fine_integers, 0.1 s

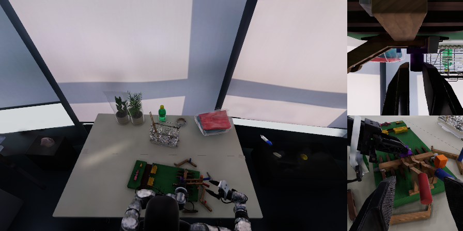R 250 -239 123, 49 84 -25, 86 -50 -1, 50. L 299 -94 75, 86 -14 -49, 16 99 0, 14. Camera -104 -17 1073, 69 -1 -73, 2 -100 3
25025,-23872,12326,-18199,-10372,-13968,5009,29897,-9409,7451,1695,20788,-1006,1375

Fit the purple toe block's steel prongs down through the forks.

25038,-23845,12326,-18191,-10370,-13972,5132,29802,-9404,6977,1699,20823,-1042,0
